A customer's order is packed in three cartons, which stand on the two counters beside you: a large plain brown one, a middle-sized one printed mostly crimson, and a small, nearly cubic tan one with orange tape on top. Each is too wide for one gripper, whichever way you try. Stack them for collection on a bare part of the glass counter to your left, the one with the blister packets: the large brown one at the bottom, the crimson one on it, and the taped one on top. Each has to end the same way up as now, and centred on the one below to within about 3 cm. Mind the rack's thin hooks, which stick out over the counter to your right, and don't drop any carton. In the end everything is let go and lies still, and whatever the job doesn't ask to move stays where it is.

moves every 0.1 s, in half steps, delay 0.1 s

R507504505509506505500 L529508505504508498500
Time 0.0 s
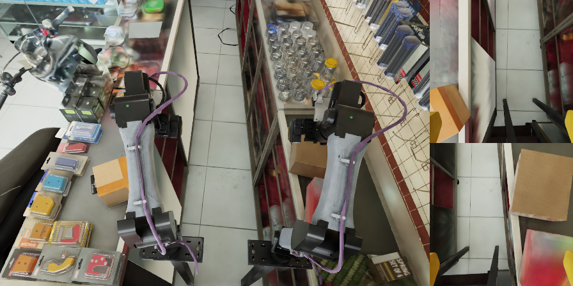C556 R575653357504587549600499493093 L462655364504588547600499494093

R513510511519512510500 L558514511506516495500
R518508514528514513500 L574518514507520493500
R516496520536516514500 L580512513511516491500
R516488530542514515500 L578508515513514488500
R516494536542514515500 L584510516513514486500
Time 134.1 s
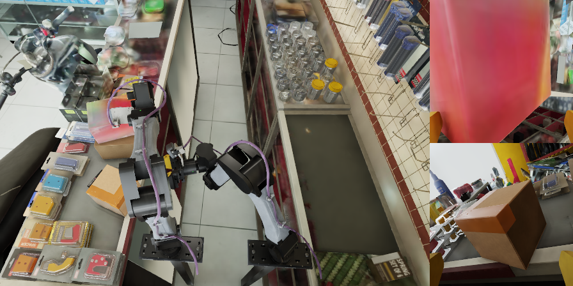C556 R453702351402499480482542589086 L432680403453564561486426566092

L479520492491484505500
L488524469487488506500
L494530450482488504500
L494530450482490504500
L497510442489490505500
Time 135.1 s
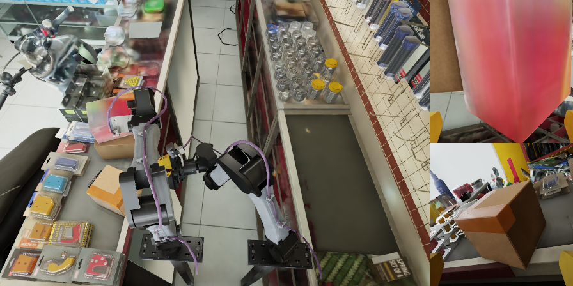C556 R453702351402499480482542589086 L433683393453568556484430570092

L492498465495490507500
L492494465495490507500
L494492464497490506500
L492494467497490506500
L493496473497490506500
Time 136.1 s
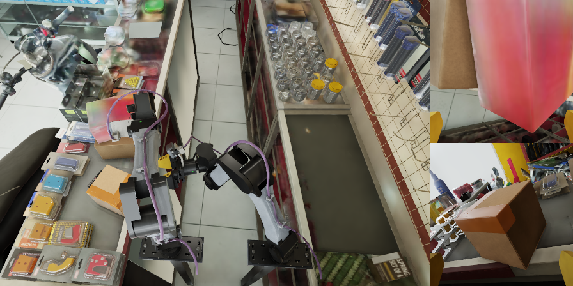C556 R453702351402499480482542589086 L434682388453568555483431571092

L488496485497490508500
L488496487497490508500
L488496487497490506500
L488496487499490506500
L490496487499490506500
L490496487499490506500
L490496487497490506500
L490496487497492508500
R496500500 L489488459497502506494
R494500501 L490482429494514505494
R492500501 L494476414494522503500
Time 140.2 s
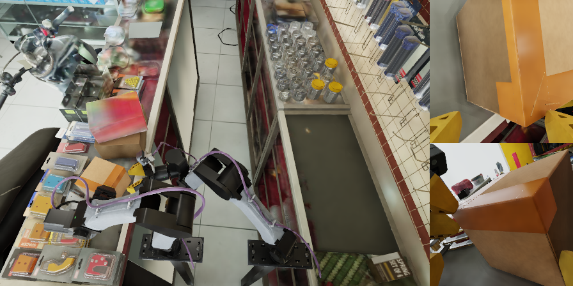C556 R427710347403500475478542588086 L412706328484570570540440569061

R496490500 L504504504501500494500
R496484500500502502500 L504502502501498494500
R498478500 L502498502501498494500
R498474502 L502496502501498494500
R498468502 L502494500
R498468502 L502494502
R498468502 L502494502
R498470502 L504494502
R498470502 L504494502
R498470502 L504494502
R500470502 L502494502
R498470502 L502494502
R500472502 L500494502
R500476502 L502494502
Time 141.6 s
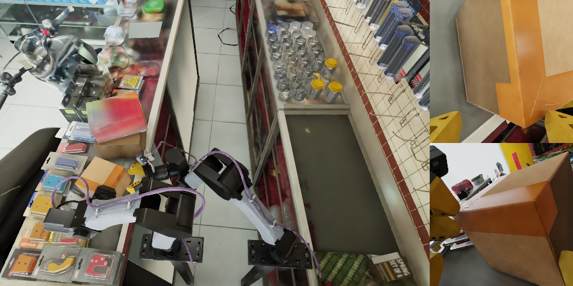C556 R427709347403500476478542588086 L412706329484570570540440569061

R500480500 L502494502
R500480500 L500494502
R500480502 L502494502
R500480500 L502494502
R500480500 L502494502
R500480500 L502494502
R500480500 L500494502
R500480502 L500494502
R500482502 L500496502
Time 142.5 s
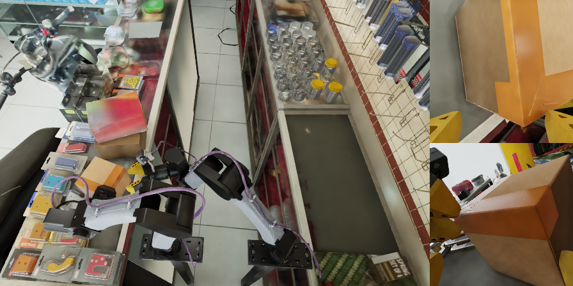C556 R427708347403500476478541588086 L412706329484570570540440569061

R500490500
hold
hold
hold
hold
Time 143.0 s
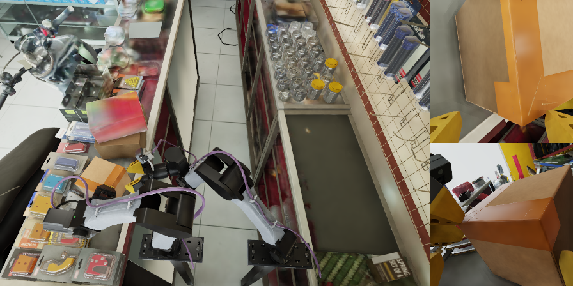C556 R427706347403499476478541589086 L413706329485570570539440569061

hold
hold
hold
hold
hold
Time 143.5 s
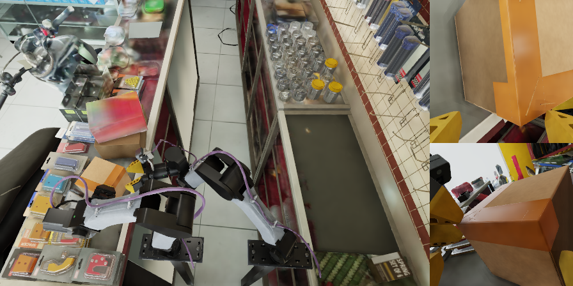C556 R427706347403500476478541589086 L412705329485570570539439569061

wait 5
R504496520 L483494510496496500500
R507490540498498500500 L468488520494492499500
R483488542498500500500 L453488530494486497500
R456484539498502502500 L441492529492480497500
R439500527498502500500 L436500525492476499500
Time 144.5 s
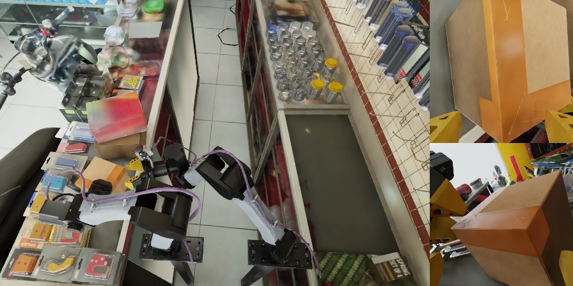C556 R426703350403499477479541589086 L410703333487570570535437569061

R434532518494504497500 L434504524490474501500
R439572513489504491500 L444510517490478503500
R451596514486504485500 L451514510491482505500
R470602518488504485500 L464522500493486507500
R484592520491504489500 L473528495493490509500
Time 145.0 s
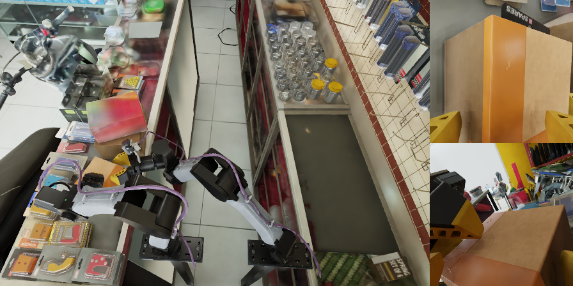C556 R415700353403496478478540589086 L403704338485572567525437573061

R490574515495504494500 L479522494493492509500
R493562513495502494500 L487522493493494507500
R495560511497502494500 L493524491493496505500
R497550512498502496500 L495520491493496505500
R499542512500502498500 L497518490493498505500
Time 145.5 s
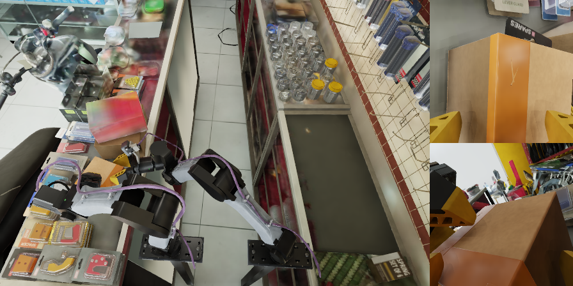C556 R414703354402497479480543588086 L401704339482572567524437574061

R499538512 L497514490493498505500
R500532514 L497512490493498505500
R502526514502502500500 L497510490494496505500
R502520516 L497508488494496505500
R502514516504500502500 L497506490494498505500
R502516514 L497506490495498507500
R501516512 L499506492494498505500
R501516510 L499506492494498505500
R501516510 L499504492494498505500
R501516510 L499506492494498505500
R501516510 L499506492494498505500
R501516510 L499506490494498505500
R501514510 L499506490494498505500
R501516510 L499506492494498505500
R501520508 L499506492494498505500
R500524504 L499506492494498505500
R500526502 L499506492494498505500
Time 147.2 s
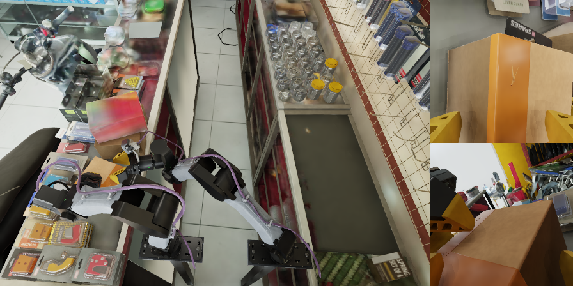C556 R414702355402496479479541589086 L401704339482572567524437574061

R502526502 L499506492494498505500
R502524502 L499506490494498505500
R502524502 L499504492494498505500
R502524502 L499504494496498504500
R502524502 L499502494
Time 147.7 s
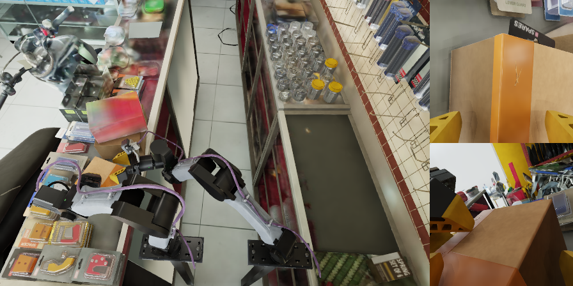C556 R414702355402496479480541589086 L401705338481573566524438575061

R502524500 L500502496
R502524500
R502520502
R502518502 L500500496
R502518500 L500500496
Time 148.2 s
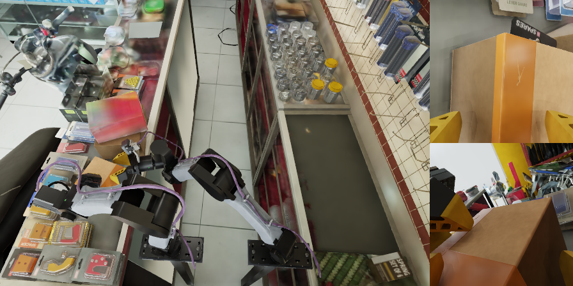C556 R414703355402497479480541589086 L401705338481573566523438575061

R500518500
R500518500 L498498498
R502518500
R502518502 L496498498
R502518500 L496498498
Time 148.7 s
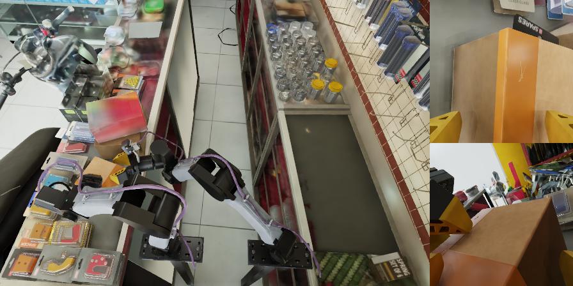C556 R414703355402497479480541589086 L401705338481573566523439575061

R502518500 L496498500
R509510475502490500500 L522498514502502500500
R516502450504482500500 L550498529506504495500
R521500439506478499500 L558496532507504495500
R530486428506478501500 L561480537515514494500
R537470417506478501500 L570466544525524491500
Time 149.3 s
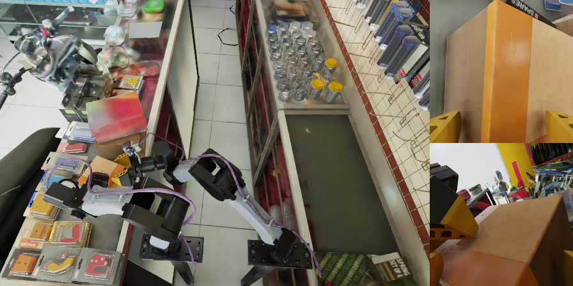C556 R416703353403496477477540589086 L407705339481573566525439575061

R529468420506478503500 L565466543527524489500
R527438402511472511500 L562440551536532498500
R525410384516468516500 L557412562545538507500
R519412387516466516500 L549416563543536507500
R519408381518464520500 L562422563545540503500
